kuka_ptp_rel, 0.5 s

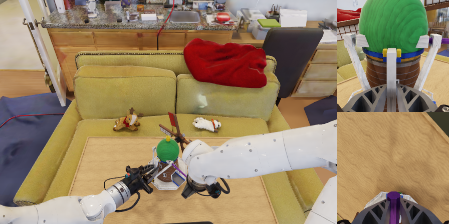R joints 42 -57 -46 -126 -33 -40 45, 383 -116 227, 30 -7 -95, -64 72 -26, 12. L joints 22 -36 29 -98 -66 -35 9, 492 33 173, 66 -74 -15, -75 -67 1, 9. Camera -36 18 979, 73 -5 -68, -5 -100 2

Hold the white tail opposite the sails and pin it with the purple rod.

R: PTP_REL {A1 0.18, A2 -3.16, A3 -0.48, A4 2.63, A5 0.35, A6 0.41, A7 -2.16}
R: GRIP(0.0)
L: GRIP(0.0)
